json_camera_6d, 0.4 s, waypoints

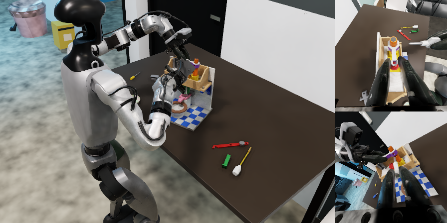R 57 -133 1086, 42 -32 85, 73 68 -10, 8. L 74 -201 1168, 58 81 12, -54 49 -68, 14. Camera 783, 0 -80 -60
{"right": {"position": [0.057, -0.133, 1.086], "rotation": [0.542, -0.662, -0.517, 0.730, 0.676, -0.100], "gripper": 0.008}, "left": {"position": [0.074, -0.201, 1.168], "rotation": [0.609, -0.332, -0.720, -0.543, 0.487, -0.684], "gripper": 0.014}}

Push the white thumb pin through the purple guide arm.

{"right": {"position": [0.063, -0.139, 1.095], "rotation": [0.560, -0.653, -0.509, 0.726, 0.684, -0.079], "gripper": 0.000}, "left": {"position": [0.074, -0.201, 1.168], "rotation": [0.610, -0.331, -0.720, -0.544, 0.486, -0.684], "gripper": 0.000}}
